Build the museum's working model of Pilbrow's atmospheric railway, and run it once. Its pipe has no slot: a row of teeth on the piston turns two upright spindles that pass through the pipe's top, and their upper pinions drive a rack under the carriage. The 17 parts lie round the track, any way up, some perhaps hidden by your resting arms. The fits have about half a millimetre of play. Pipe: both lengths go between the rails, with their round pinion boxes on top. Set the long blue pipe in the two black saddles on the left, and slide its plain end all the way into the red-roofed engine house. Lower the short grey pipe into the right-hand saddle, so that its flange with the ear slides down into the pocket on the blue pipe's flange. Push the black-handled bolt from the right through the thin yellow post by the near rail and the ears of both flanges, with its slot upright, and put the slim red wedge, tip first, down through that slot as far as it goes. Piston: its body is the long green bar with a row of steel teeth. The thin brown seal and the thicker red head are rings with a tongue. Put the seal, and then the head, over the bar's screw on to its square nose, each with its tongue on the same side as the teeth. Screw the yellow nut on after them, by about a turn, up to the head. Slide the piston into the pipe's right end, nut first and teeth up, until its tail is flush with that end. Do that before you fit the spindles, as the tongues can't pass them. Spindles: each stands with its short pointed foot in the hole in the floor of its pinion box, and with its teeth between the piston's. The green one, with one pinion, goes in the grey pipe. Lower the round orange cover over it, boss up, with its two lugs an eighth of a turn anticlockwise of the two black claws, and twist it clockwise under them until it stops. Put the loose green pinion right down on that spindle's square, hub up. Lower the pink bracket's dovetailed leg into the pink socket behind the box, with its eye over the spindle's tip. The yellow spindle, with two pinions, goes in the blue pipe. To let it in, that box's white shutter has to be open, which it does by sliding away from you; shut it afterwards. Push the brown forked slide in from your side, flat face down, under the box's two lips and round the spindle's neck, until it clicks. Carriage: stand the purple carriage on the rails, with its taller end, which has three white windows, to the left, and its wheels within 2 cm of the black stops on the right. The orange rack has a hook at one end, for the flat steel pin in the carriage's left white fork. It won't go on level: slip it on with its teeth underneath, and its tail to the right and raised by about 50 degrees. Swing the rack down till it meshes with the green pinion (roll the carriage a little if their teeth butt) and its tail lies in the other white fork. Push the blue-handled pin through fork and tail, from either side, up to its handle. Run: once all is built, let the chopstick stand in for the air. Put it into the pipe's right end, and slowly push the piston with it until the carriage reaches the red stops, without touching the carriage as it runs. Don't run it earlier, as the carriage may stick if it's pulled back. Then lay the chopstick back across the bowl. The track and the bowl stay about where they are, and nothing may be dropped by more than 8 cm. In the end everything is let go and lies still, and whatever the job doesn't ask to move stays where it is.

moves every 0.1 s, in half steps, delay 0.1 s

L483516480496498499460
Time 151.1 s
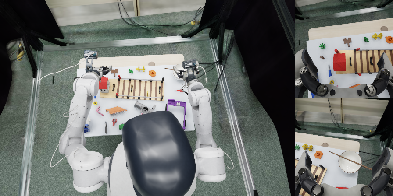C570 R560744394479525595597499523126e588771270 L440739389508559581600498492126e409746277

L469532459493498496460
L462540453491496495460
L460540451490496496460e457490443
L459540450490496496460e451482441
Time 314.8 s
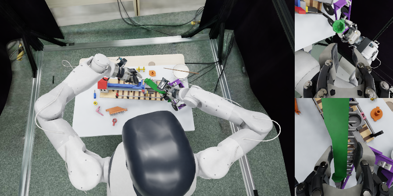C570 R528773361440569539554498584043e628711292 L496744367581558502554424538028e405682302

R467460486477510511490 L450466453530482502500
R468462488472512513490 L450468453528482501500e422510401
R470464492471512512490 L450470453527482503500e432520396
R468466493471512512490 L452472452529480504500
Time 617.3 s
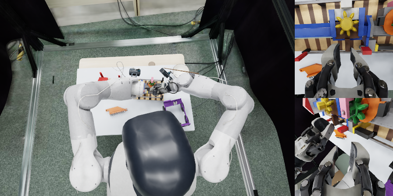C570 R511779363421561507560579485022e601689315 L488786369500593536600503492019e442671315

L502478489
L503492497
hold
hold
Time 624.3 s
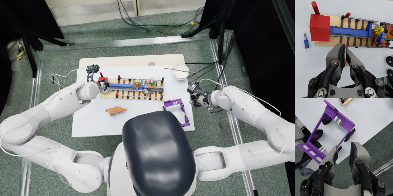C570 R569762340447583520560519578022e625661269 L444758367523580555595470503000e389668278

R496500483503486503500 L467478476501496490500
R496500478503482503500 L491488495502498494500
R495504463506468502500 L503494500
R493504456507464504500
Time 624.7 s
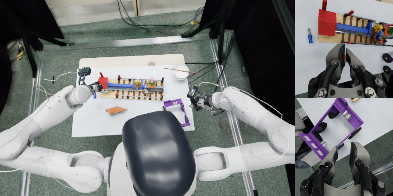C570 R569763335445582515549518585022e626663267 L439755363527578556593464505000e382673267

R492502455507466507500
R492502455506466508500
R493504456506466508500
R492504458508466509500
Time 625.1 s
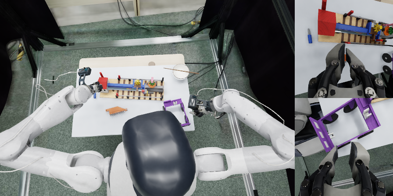C570 R568764325440580502521513597022e631670263 L439755363527578556593464505000e382673266

R492504458509466511500
R489504458509466511500e513528485
R489504458509466511500e508522491
R494504473503482508500
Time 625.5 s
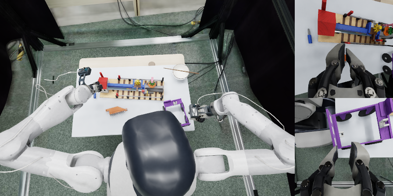C570 R567766316437577491494506600022e635677259 L439754363527578557593464505000e382673266

R492506479503486508500
R493508475505480507500e503508503
R490506475503482508500e499498507
R495506485502490504500
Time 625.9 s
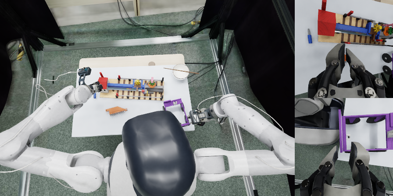C570 R566767311435574485480502598022e637680259 L439754363527578557593464505000e382673266

R494510492
R491512495e491480519
R491514495e485470526
R494514492
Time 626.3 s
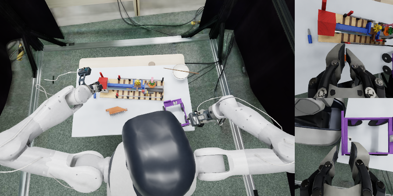C570 R564769310434573485478500597022e636678261 L439754363527578557593464505000e382673266

R493514493
R493512496e487478523
R494506498e487476521
R500504494
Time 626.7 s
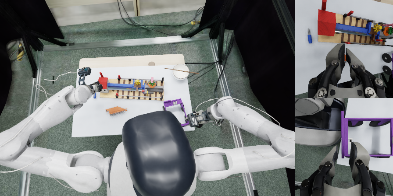C570 R563771310434573485478500598022e634675264 L439754363527578557593464505000e382673266

hold
hold
hold
R496504499
R493508496
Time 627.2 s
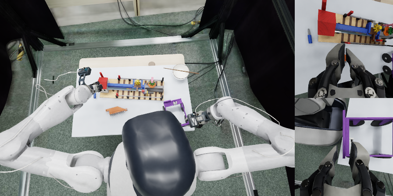C570 R563772309434574484477501597022e633674266 L439754363527578557593464505000e382673266

R483518495e489490530
R474526493e485492541
R474530487
R475526489
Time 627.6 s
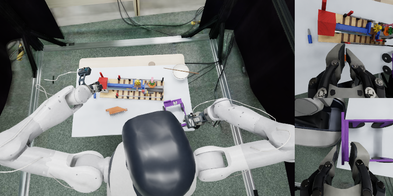C570 R560776308434574484477501597022e632673270 L439754363527578557593464505000e382673266

R480518493
R484514494e493502523
R486514495e492498525
R488512495
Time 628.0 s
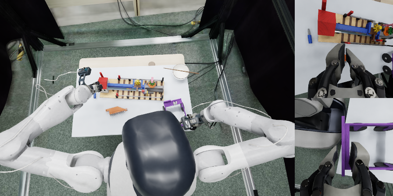C570 R556780307434573484477501597022e631675274 L439754363527578557593464505000e382673266

R490510496
R489510498
R491508498
R493506496
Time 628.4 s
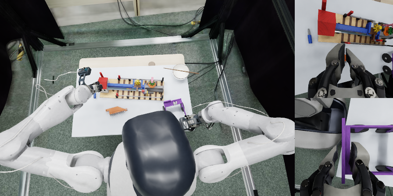C570 R554782307434574484477501597022e631676277 L439754363527578557593464505000e382673266

R493506499
R494504498
hold
hold
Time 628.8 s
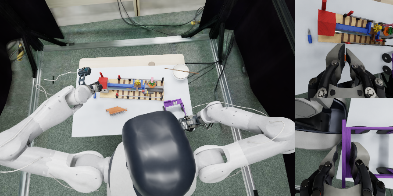C570 R553783306434574484477501597022e631677277 L439754363527578557593464505000e382673266

hold
R500500500500500500477
R500500500500500500477
R500500500500500500489
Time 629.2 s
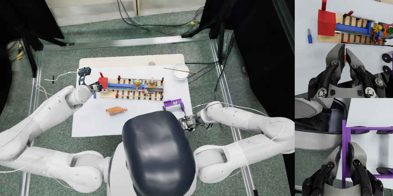C570 R553783306434573484477501597009e631677277 L439754363527578557593464505000e382673267

R500500500500500500494
R500500500500500500494
R500500500500500500494
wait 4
R499480501 L522522506495500490500
R499460501 L543542512492500479500
R499458504 L537546509492500482500
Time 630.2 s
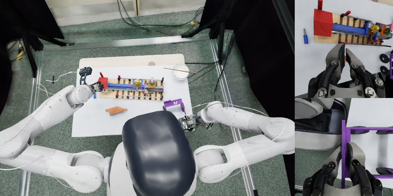C570 R553781306434573483477502597006e631676276 L443756364531577556591459506000e383673269

R491454513500512494494 L537548509490500481500
R483446519498522490494 L548552513489500477500
R484450518501518490494 L539548510492500482500
R483454519501520490494e458434487 L539548510492500482500e514530542
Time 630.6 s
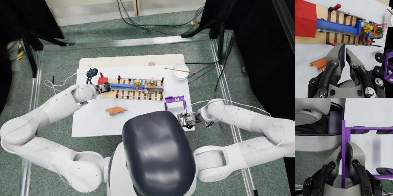C570 R551772308435575488486504599006e627667273 L451764366542575551584447508000e386675278

R477450525499524489494 L546552511487500478500
R480456522501520490494 L539548510488500481500
R477456525502520491494 L539548510489502482500
R473454530501524490494 L546552511489502479500
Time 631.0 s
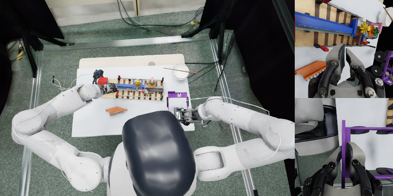C570 R547763313439579498503505600006e618655271 L459773368553571546576436512000e390680287

R476460527502520491494 L540548509489502482500
R472464531502522491494 L519528503494500492500
R464462540501528490494 L503510503
R472470531502518491494
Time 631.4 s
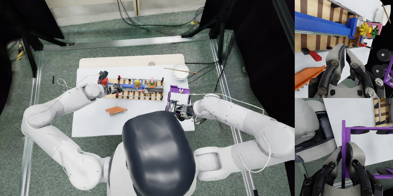C570 R541754320445583509525506597006e607645268 L467780370561567542568429516000e395686294

R468476536504518493494
R459476549504528493494
R465484539504520493494
R464488538504518496494
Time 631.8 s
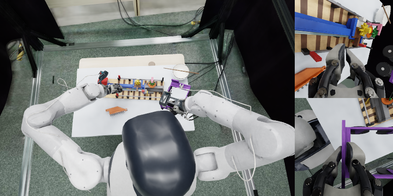C570 R534749327452586519542504591006e596639269 L467780370561567542568429516000e395686294

R455490548504528496494
R463492539504520496494
R462496536504518496494
R455496548505528497494
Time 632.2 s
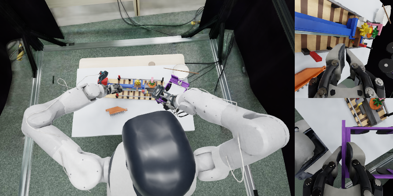C570 R527748335458586528557501582006e586637272 L467781370561568542568429516000e395687294

R460496539504520498494
R458498538504520498494
R453498550506528500494
R458498538506520500494
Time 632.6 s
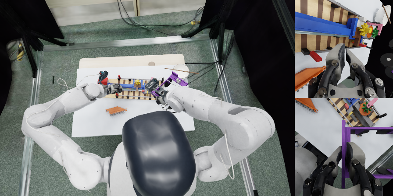C570 R519747343466586538572498569006e577637277 L467781370561567542568429516000e395687294

R458498538506520500494
R452498548507528501494
R457498539507520501494
R457498539507520501494
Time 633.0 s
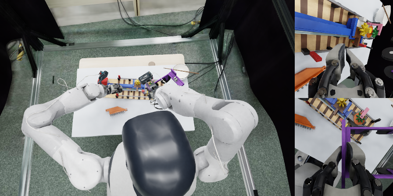C570 R511747352474585546584496555006e568638283 L467781370561567542568429516000e395687294

R451498550509528502494
R457496539507518501494
R456498538509518502494
R453498550510528504494
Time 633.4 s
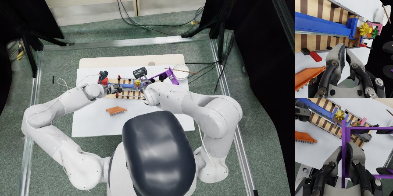C570 R504747360482582554592495540006e559642288 L467781370561567542568429516000e395687294

R456498538507520504494e477528538
R454496540509520505494e481534542
R449498548510526506494
R455500535509518505494
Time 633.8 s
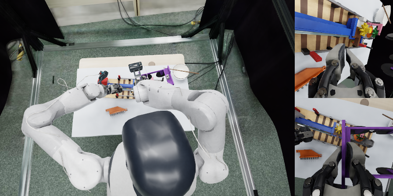C570 R496747368490578561598495521006e553648294 L467781370561567542568429516000e395687294

R457504537512520505494
R453508550513528506494e457556539
R457508537509518505494e471548536
R472534523506514505494
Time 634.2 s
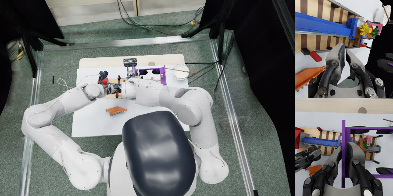C570 R488748376499573568600498505006e544656300 L467781370561567542568429516000e395687294

R483554522510516504494
R490556515509514502494
R496548507504506501494e496544529
R502540504e509536529
